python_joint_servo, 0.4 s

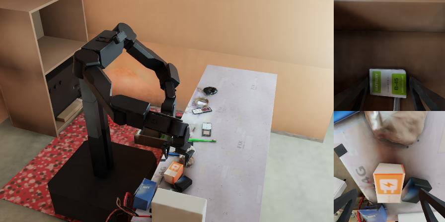R joints -76 36 79 -38 -46 78 64, 542 -389 72, -3 -17 -99, 99 -15 -1, 96. L joints 46 -14 -78 80 44 -22 -57, 376 -72 -69, 4 -41 -91, -100 -6 -2, 65. Camera 900 -1533 1167, -28 78 -56, 94 33 0
right.servo_j([-1.325, 0.622, 1.375, -0.664, -0.799, 1.360, 1.120])
right.gripper.move(0.096)
left.servo_j([0.799, -0.245, -1.358, 1.392, 0.767, -0.381, -0.998])
left.gripper.move(0.065)

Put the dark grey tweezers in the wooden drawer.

right.servo_j([-1.325, 0.622, 1.375, -0.664, -0.799, 1.360, 1.119])
right.gripper.move(0.099)
left.servo_j([0.787, -0.213, -1.360, 1.389, 0.763, -0.376, -0.998])
left.gripper.move(0.070)
